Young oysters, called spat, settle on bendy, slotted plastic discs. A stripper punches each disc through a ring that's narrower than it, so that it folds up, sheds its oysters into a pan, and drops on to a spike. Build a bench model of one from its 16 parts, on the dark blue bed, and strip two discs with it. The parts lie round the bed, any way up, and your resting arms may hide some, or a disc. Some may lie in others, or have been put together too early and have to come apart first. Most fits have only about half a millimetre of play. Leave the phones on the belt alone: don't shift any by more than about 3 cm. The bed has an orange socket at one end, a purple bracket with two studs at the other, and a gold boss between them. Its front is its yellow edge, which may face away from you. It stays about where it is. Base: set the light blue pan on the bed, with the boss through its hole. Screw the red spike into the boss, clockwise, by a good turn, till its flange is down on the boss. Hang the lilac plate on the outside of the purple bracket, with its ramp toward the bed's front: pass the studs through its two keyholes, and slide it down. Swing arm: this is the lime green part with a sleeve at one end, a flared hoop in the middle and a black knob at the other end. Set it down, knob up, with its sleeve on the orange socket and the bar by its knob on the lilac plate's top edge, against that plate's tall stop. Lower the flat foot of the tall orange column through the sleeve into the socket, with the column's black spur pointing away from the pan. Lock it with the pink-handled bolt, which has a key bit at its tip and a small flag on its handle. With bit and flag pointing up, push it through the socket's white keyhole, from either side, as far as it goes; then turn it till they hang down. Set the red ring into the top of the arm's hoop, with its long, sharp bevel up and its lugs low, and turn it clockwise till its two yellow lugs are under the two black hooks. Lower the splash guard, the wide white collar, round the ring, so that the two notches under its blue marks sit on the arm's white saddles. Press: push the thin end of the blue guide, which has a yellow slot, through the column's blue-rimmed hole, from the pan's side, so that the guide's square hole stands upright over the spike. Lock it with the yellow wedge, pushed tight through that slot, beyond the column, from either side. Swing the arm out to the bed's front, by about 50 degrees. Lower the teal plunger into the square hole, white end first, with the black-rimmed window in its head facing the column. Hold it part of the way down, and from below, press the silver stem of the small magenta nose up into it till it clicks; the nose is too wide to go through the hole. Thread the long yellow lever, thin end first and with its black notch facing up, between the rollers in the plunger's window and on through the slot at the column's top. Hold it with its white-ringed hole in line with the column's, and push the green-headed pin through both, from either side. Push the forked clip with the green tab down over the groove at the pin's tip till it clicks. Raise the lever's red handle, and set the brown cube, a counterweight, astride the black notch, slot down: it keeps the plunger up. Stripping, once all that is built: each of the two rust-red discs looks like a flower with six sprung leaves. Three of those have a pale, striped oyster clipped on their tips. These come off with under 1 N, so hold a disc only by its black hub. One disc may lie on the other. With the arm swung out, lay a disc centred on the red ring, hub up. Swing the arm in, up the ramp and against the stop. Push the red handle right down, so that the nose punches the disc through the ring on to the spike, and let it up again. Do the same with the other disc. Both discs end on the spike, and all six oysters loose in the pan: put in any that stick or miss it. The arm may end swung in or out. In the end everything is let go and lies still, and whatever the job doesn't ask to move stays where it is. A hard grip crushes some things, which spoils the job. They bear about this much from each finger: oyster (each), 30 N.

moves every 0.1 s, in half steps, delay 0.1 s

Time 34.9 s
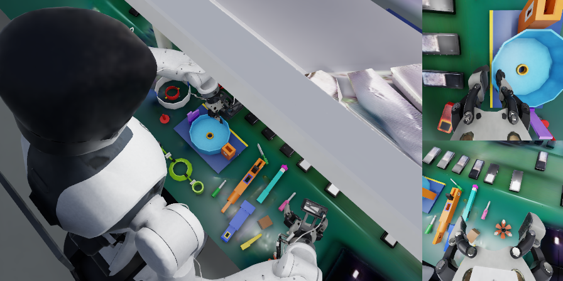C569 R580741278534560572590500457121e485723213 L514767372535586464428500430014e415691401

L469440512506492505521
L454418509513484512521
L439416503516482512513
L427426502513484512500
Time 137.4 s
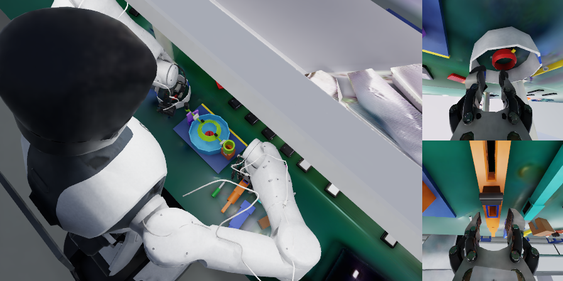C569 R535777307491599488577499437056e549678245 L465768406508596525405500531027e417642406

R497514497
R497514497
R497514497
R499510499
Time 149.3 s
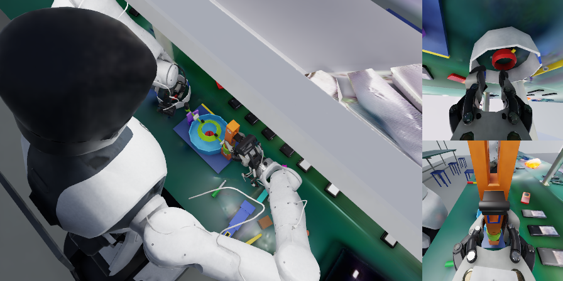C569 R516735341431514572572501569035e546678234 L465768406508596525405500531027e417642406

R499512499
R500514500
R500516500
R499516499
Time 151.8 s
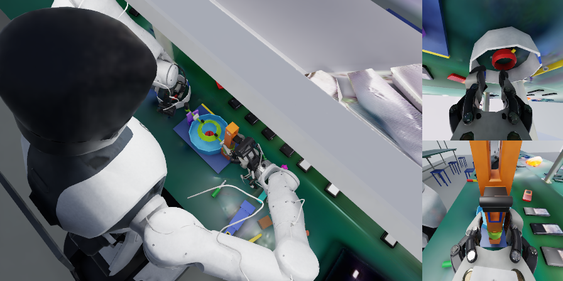C569 R515740341431514571572501569049e547679236 L465768406508596525405500531027e417642406

R503494503
R503496503
R514496488
R525494477
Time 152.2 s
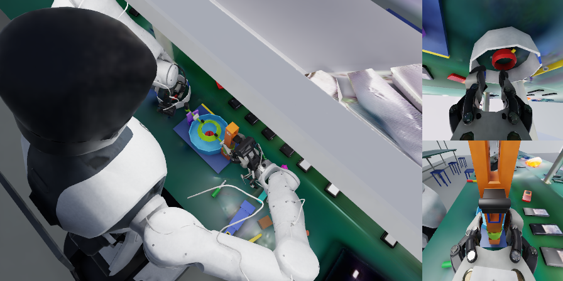C569 R516738340431513571572500570049e547678236 L465768406508596525405500531027e417642406

R534496469
R533496468
R531500466491490489491
R531506464484478482491
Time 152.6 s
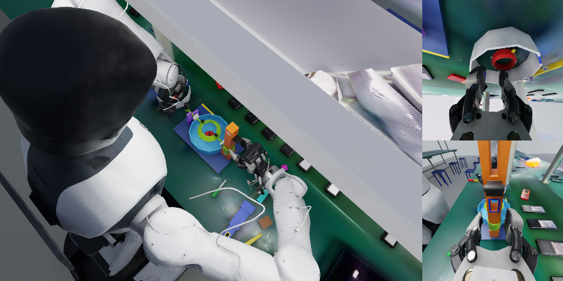C569 R522739333429517568569501572047e546676234 L465768406508596525405500531027e417642406

R537502469484474479493
R534506469484474476500
R534506469485474475500
R534506469486474476500
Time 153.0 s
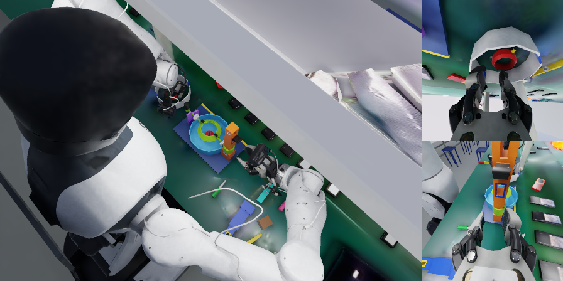C569 R528740325421537550554501584041e548672236 L465768406508596525405500531027e417642406

R534508469488474475500
R533510468486474474500
R533510468488474472500
R531512466489474473500
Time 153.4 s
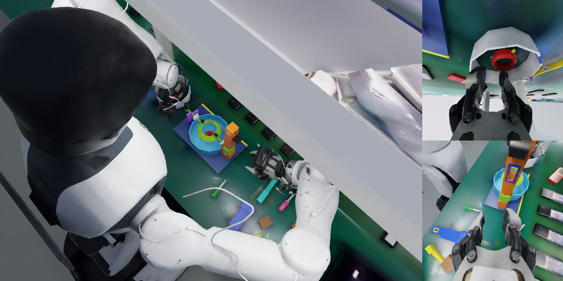C569 R534743318422555530536500593041e550664243 L465768406508596525405500531027e417642406

R531510466492474473500
R531512466492474473500e500450533
R532512469495474473500e498446534
R533514465495472470500
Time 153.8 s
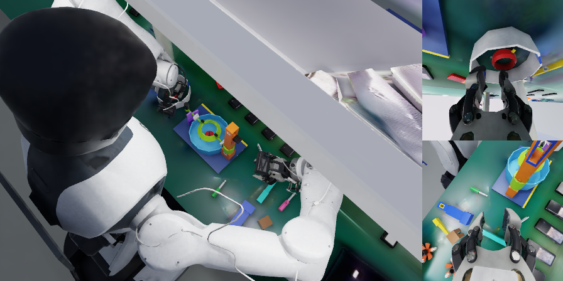C569 R541746311430570513518500598041e550657247 L465768406508596525405500531027e417642406

R530514465496472472500
R527514468498474473500
R527514468499474472500e493462504
R527514468500472470500e492460503
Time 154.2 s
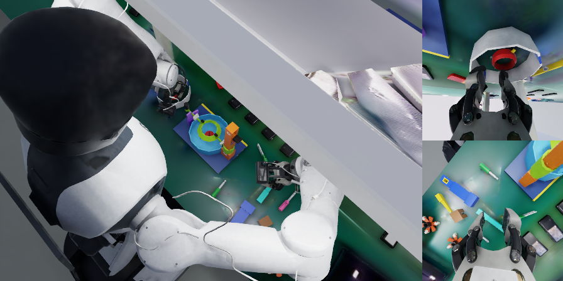C569 R547750304445584499498500600041e549651249 L465768406508596525405500531027e417642406

R529514467502472472500
R527516468503474473500
R526518467505474474500
R524518468506474476500
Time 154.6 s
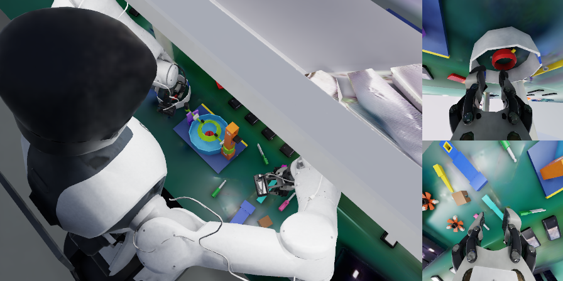C569 R554754297465593492478500598041e548645246 L465768406508596525405500531027e417642406

R524520468508474474500e492482473
R523520470509474473500e492484471
R523520470509474476500
R522522471511474477500
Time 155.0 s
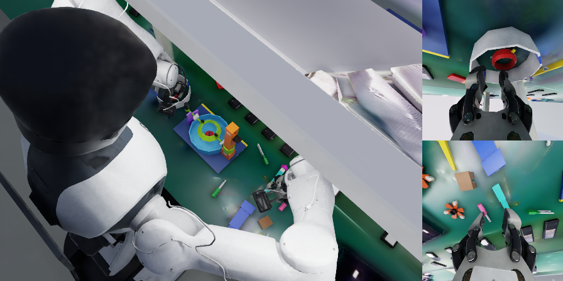C569 R560758291486599493459501591041e546643240 L465768406508596525405500531027e417642406

R522524471513474477500
R519526471515474478500
R516526474513478480500
R511524480512482484500
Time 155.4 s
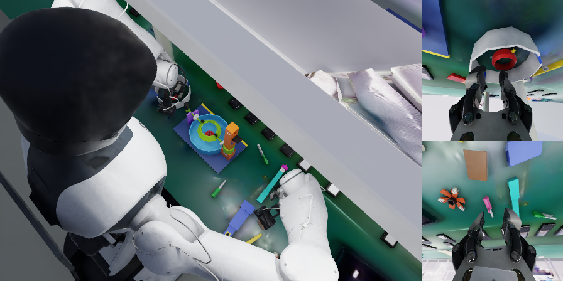C569 R565763286504600502443501582041e544644232 L465768406508596525405500531027e417642406

R507520484511484488500
R504510490505492494500
R503508494504494496500
R506510497507492493500
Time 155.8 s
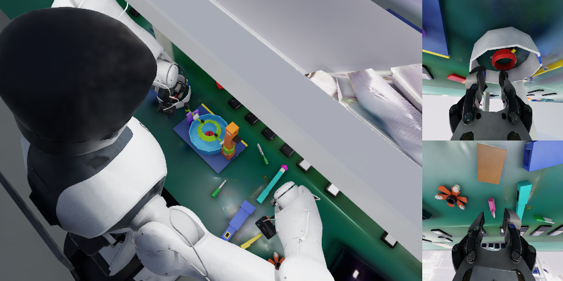C569 R567766284510599508436501577041e543646227 L465768406508596525405500531027e417642406

R503514491505492494500
R501512493504492496500
R503510494504492496500
R503510494507494496500
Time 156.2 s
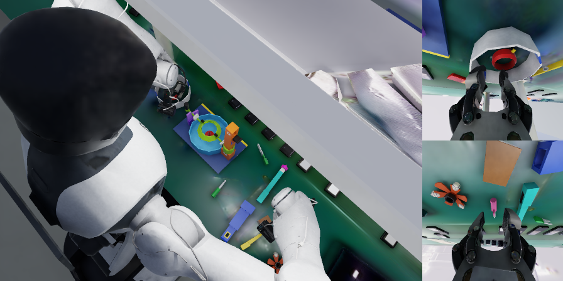C569 R568768282514598512431501573041e542647225 L465768406508596525405500531027e417642406

R501510496507494496500
R500506497
hold
hold
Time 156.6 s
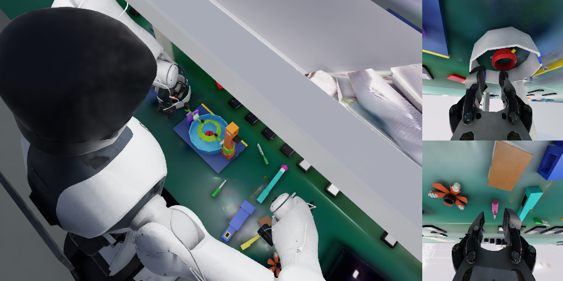C569 R568770282515598515429500571041e542648224 L465768406508596525405500531027e417642406

hold
R499512504497500503500
R499526507495500506500
R499520504
R499520501
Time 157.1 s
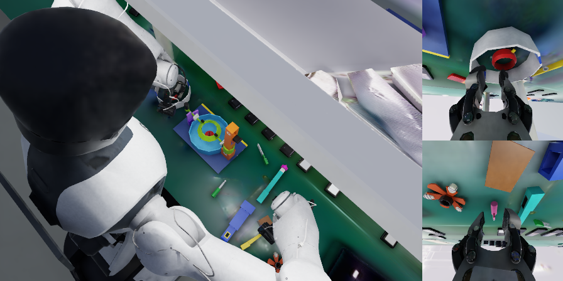C569 R568773283513598513429500571041e543649226 L465768406508596525405500531027e417642406

R499520504
R499516501
R499514501
R501514501
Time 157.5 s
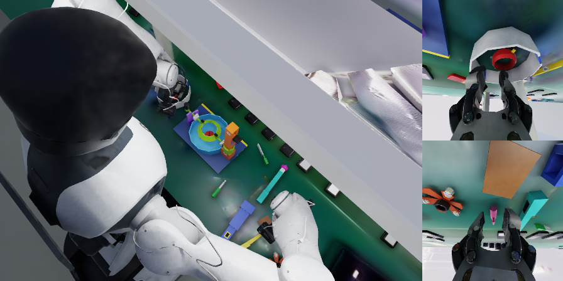C569 R568776283513598513430500571041e545651228 L465768406508596525405500531027e417642406

R501514501
R501512501
R500512503
R502512504
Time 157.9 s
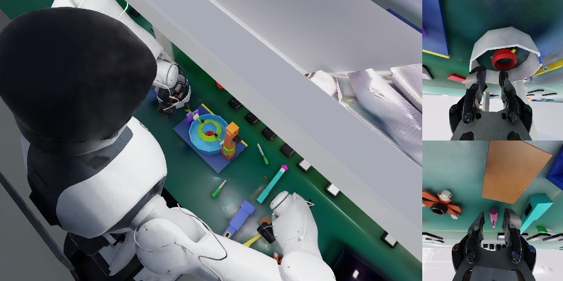C569 R569778283513598513429500571041e545652230 L465768406508596525405500531027e417642406

R501510501
R500504500
hold
hold
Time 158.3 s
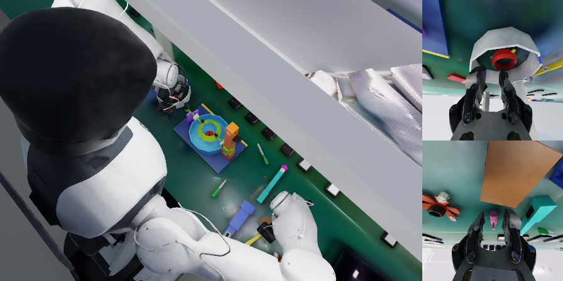C569 R569780283513598513429500571041e546653231 L465768406508596525405500531027e417642406

hold
R499500501499500501460
R499500501499500501460
R501500501500500500472
R500502500500500500485
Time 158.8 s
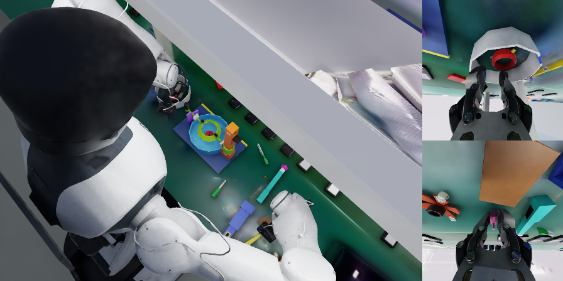C569 R569779284512598512429500571016e546653231 L465768406508596525405500531027e417642406

R500500500500500500485
R500500500500500500485
R500490500
R500478500
R501458501
R501446501
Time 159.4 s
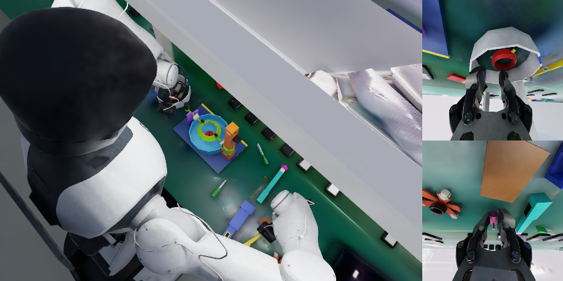C569 R568776283512599512429500571016e545651229 L465768406508596525405500531027e417642406

R504462504
R504486504
hold
hold
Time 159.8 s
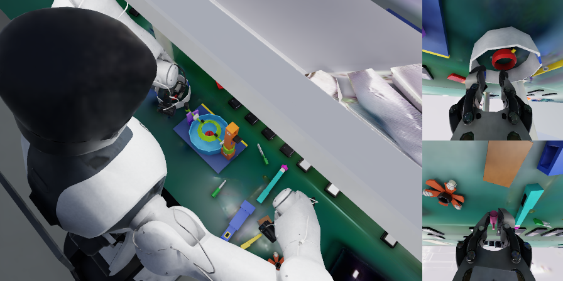C569 R569771284512598512429500571016e542647224 L465768406508596525405500531027e417642406

hold
R482474467
R467450436501500499490
R448456468
R439470509506502497490e483466492
R430482522e495472509
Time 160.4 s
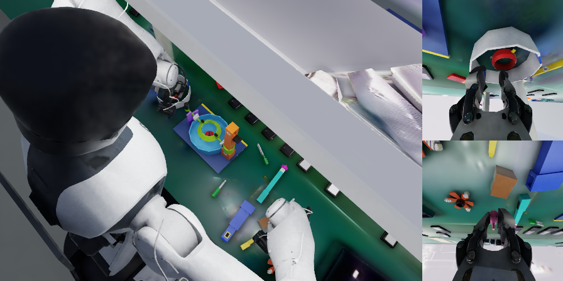C569 R559764277514598514430500572016e537643217 L465768406508596525405500531027e417642406

R454490509
R454496517
R447496527500500497490
R428498536
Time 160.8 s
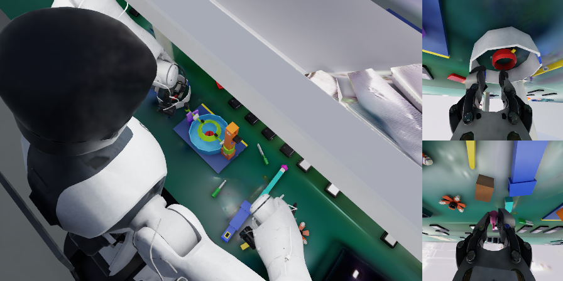C569 R549762280515598513430501572016e537642218 L465768406508596525405500531027e417642406

R451500523
R454502526504498501490e512512514
R447502533e519520523
R430504536
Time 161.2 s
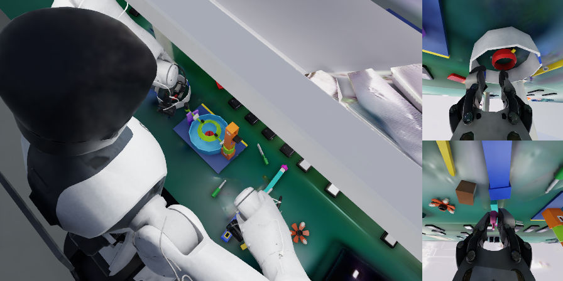C569 R539762286516598515430501571016e540646220 L465768406508596525405500531027e417642406

R451504526
R453506527501498501490
R447508536e529524554
R431510542e532524574
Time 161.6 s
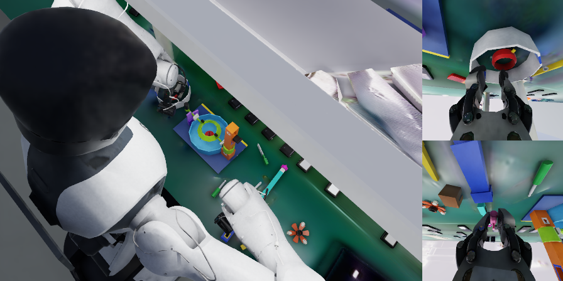C569 R529763293516597516431500572016e544652226 L465768406508596525405500531027e417642406

R453508527
R454508528501498501490
R449508537
R434512545501496501490e520524598
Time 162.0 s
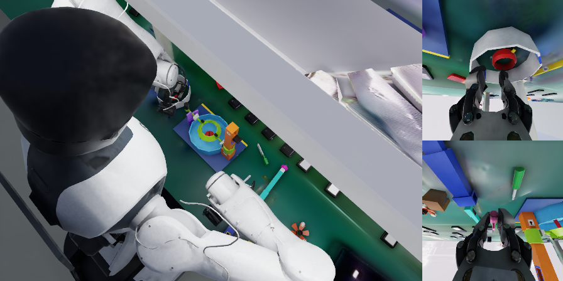C569 R520764299517597516431500572016e548657238 L465768406508596525405500531027e417642406

R456508530e513504580
R460508531
R455512543501500499490
R445514547
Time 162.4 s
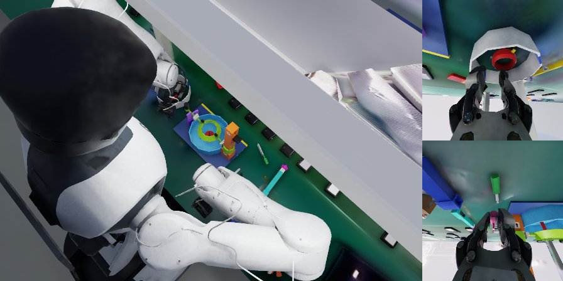C569 R511766307517597517430500571016e550661253 L465768406508596525405500531027e417642406

R460510531e495510572
R468508528e492498567
R475506529501498499490
R475506529
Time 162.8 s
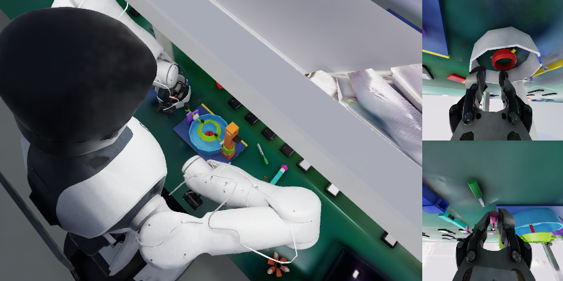C569 R503768313517597517429500571016e549663267 L465768406508596525405500531027e417642406

R477506522e486490556
R482506519e484478559
R493502516
R495502511
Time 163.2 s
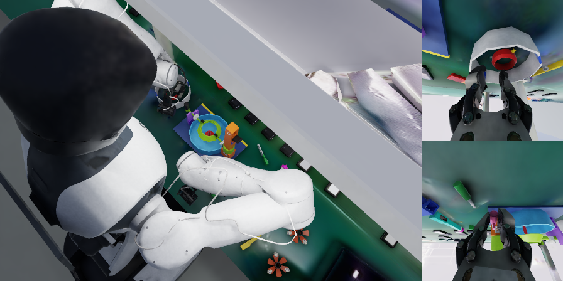C569 R500769316516597517429499571016e546662277 L465768406508596525405500531027e417642406

R492502512501498499490e483478542
R489504512e479470549
R496502510
R496502510
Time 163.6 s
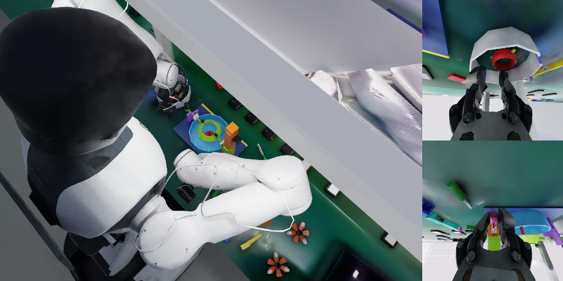C569 R498770318517597518429499570016e544659283 L465768406508596525405500531027e417642406

R496500507e487484523
R496500504e489482520
hold
hold
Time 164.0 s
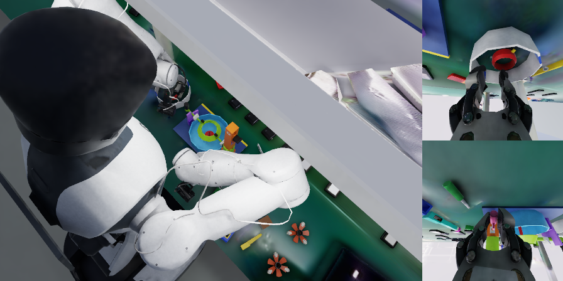C569 R497770319517597518429499570016e542657286 L465768406508596525405500531027e417642406

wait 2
R504498501
R507496501501502499490
R506498503e492484512
Re491486513
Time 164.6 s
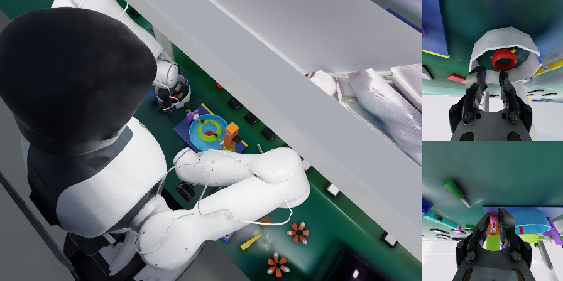C569 R498770319517597519430499571016e542656286 L465768406508596525405500531027e417642406

hold
hold
hold
R503500503
R507500507
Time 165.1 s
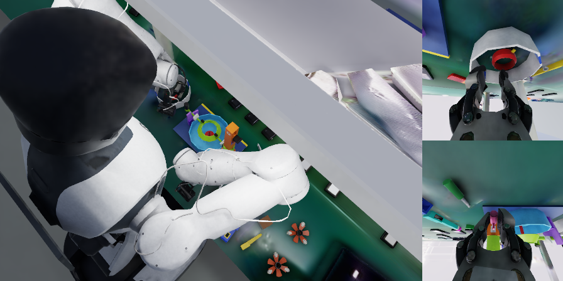C569 R498770319517597518429499571016e541654288 L465768406508596525405500531027e417642406

R510498510e489478512
R512498511e488474516
R512498508
R512500508
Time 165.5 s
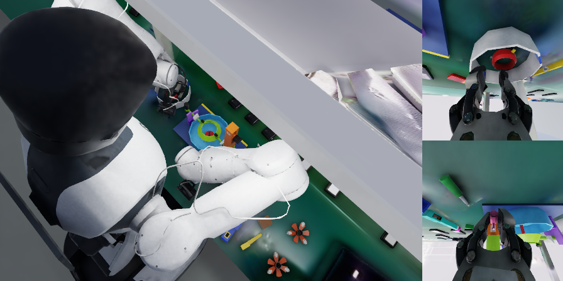C569 R500770321518597518429499571016e540652289 L465768406508596525405500531027e417642406

R510500510
R510500510e490484510
R509498508e489486512
R503498503
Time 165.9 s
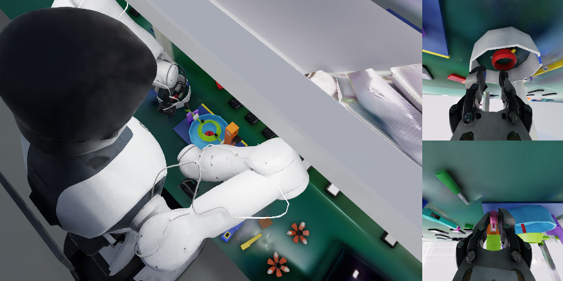C569 R501770322517597518429499571016e539650290 L465768406508596525405500531027e417642406

hold
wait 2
R506500505
R512500511
R513500512
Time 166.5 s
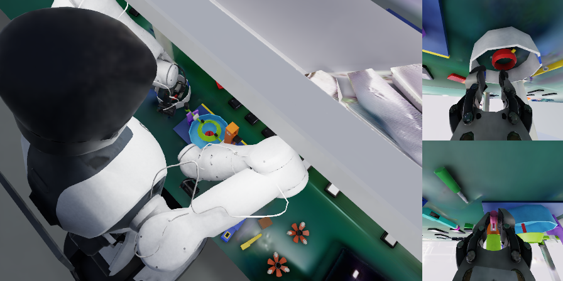C569 R502770323517597518429499571016e538649290 L465768406508596525405500531027e417642406

R512498511
R509500508e492488509
R510500510e490488510
R510500510
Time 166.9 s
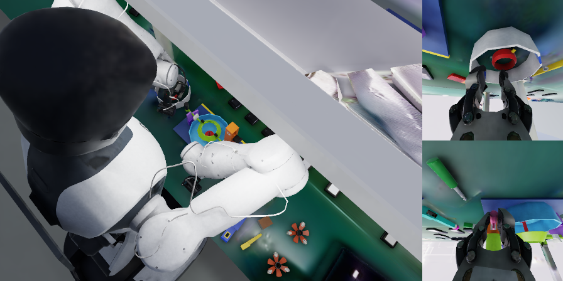C569 R504770325517597518429499571016e538648291 L465768406508596525405500531027e417642406

R509500508
R504500504
hold
hold
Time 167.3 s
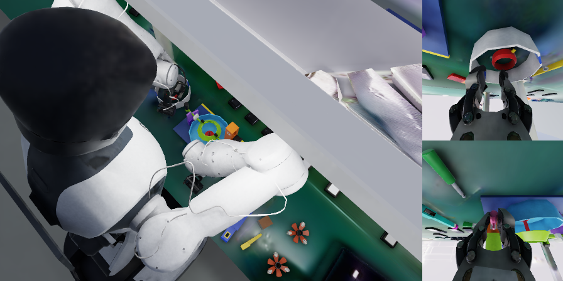C569 R505770326518597518429499571016e537647291 L465768406508596525405500531027e417642406

hold
R507500507
R512500511
R512498511
R506498505
R507500507
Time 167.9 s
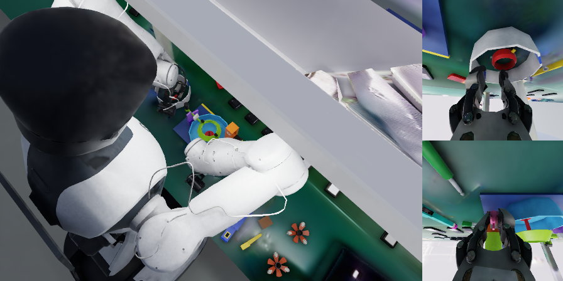C569 R507770327517597518429499571016e537646291 L465768406508596525405500531027e417642406

R509500511
R512500511
R509498508
R506498505e493494507
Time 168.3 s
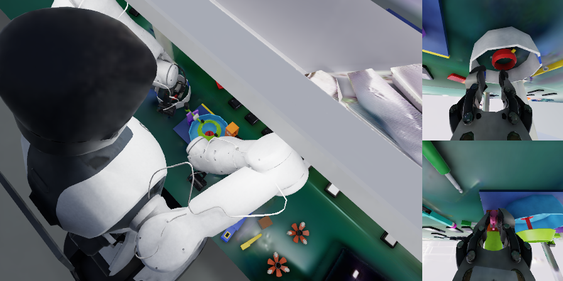C569 R508770329518597518429499571016e537646291 L465768406508596525405500531027e417642406

Re493494507
hold
hold
hold
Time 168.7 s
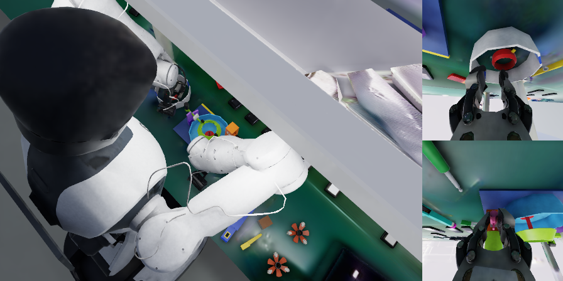C569 R508770329517597518429500570016e538645289 L465768406508596525405500531027e417642406

R500500503512500511490
R500500503523500522490
R500498503528502526490
R500498503528502526490
R500498503529502527490
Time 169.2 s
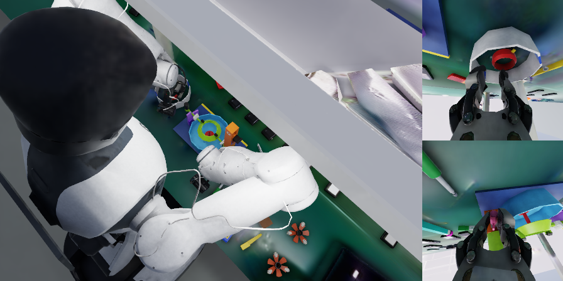C569 R508770329501594535431475568016e543646279 L465768406508596525405500531027e417642406

R500496503529502527490
R501496501528502526490
R501498501528500526490e523532428
R501498501529500527490e519538430
